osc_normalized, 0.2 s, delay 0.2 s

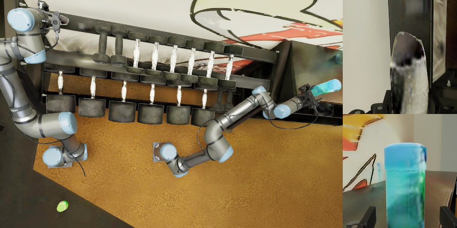R 321 -1191 826, 40 -92 5, -92 -40 0, 82. L 663 308 751, 58 -5 -81, -81 8 -58, 47. Camera 8 -8 1757, 18 -26 -95, -4 -97 26

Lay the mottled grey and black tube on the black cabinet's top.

[-0.003, 0.008, 0.002, 0.000, 0.000, 0.000, -0.87, -0.005, 0.001, 0.002, 0.000, 0.000, 0.000, 0.84]
